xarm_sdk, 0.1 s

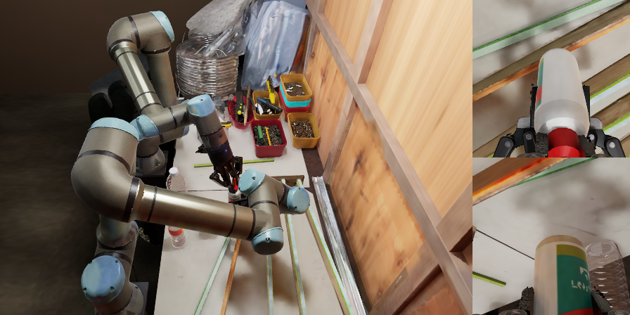R 389 -60 194, -52 53 -67, -71 -71 0, 42. L 386 -56 262, 34 -33 -88, 71 70 1, 23. Camera 354 -769 1115, 4 71 -71, 100 -4 1
right.set_servo_cartesian([389.3, -59.5, 194.1, -179.7, 48.0, -44.8])
right.set_gripper_position(405)
left.set_servo_cartesian([385.6, -56.5, 262.1, 179.6, 28.0, 134.6])
left.set_gripper_position(219)

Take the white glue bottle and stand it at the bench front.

right.set_servo_cartesian([389.0, -59.3, 193.8, -179.6, 48.0, -44.7])
right.set_gripper_position(16)
left.set_servo_cartesian([385.5, -56.5, 262.1, 180.1, 28.4, 134.9])
left.set_gripper_position(605)
